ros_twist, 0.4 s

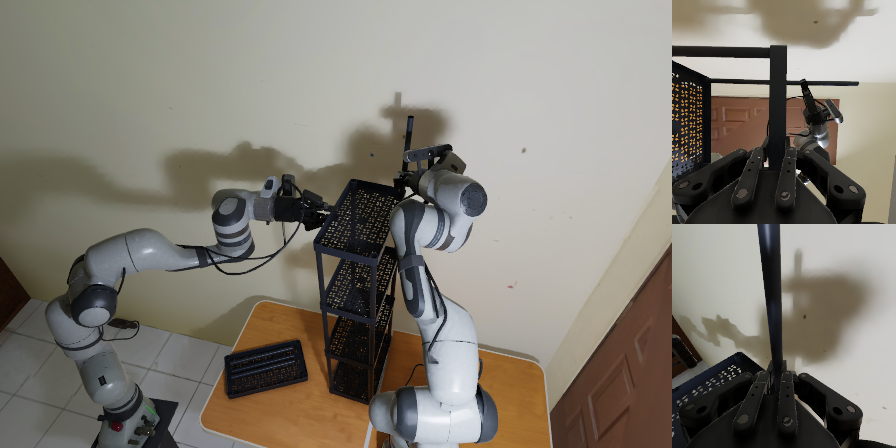R 448 -386 846, 83 39 -40, 43 -90 0, 16. L 337 -198 770, -3 -100 3, 0 3 100, 28. Camera -585 -351 1545, 74 12 -66, 15 -99 -1

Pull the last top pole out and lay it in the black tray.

right_twist: {linear: {x: -0.002, y: -0.001, z: 0.077}, angular: {x: 0.01, y: -0.03, z: 0.00}}
right_gripper: {position: 0.000}
left_twist: {linear: {x: -0.001, y: 0.000, z: 0.000}, angular: {x: 0.00, y: -0.01, z: -0.01}}
left_gripper: {position: 0.000}
